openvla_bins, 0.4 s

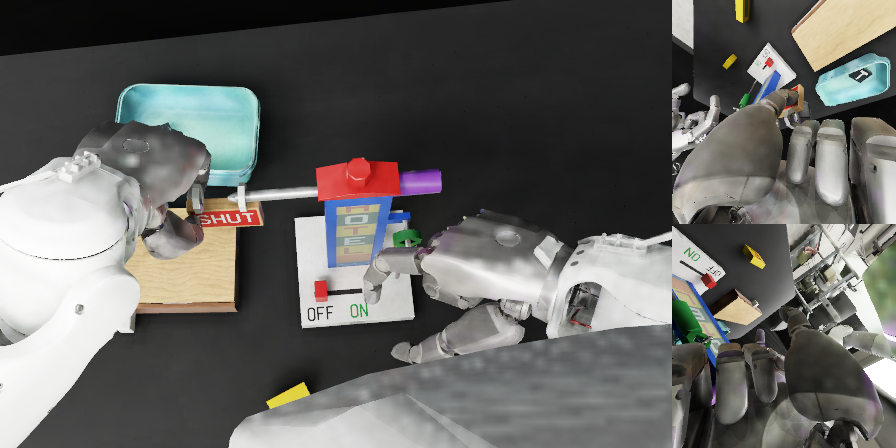R 51 89 672, -58 50 64, 43 86 -28, 41, tips -49 -71 199, -47 -122 200, -24 -79 96, -4 -83 91, 16 -88 80. L -128 -12 690, 7 31 95, -9 -94 32, 9, tips -39 85 192, -41 102 192, -25 76 99, -5 79 94, 14 82 84. Camera 871, 0 -31 -95

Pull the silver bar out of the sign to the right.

138 116 118 128 129 130 118 128 128 128 128 128 128 128 128 128 128 128 128 128 128 128 119 129 128 128 128 128 17 128 128 128 128 128 128 128 128 128 128 128 128 128 128 128
